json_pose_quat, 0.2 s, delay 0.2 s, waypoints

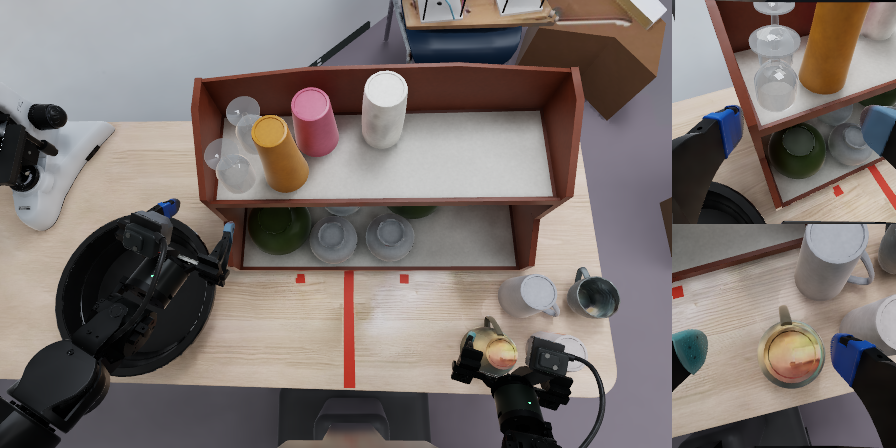R 140 -234 147, 60 -15 -79, -28 -96 -4, 91. L 328 223 305, 85 -33 -40, -36 -93 0, 81. Camera 150 -3 850, 28 5 -96, 0 -100 -6
{"right": {"position": [0.140, -0.234, 0.147], "rotation": [0.029, 0.934, -0.142, 0.326], "gripper": 0.091}, "left": {"position": [0.328, 0.223, 0.305], "rotation": [0.100, 0.823, -0.155, 0.538], "gripper": 0.081}}

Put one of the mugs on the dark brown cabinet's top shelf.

{"right": {"position": [0.119, -0.242, 0.131], "rotation": [0.054, 0.933, -0.189, 0.301], "gripper": 0.092}, "left": {"rotation": [0.101, 0.824, -0.154, 0.536], "gripper": 0.082}}
